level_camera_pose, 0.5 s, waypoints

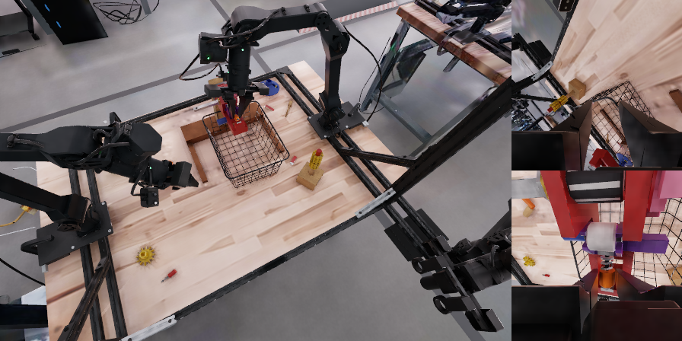R -55 548 509, -9 91 -41, 90 25 35, 14. L -161 548 278, 64 76 8, -74 59 31, 24. Camera 774, 1 87 50, 100 -1 0
R486637377491591459590525535014 L460637319564576508426559531024

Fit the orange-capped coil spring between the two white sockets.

R486639377478596485588526540000 L460637319564576508426559531026
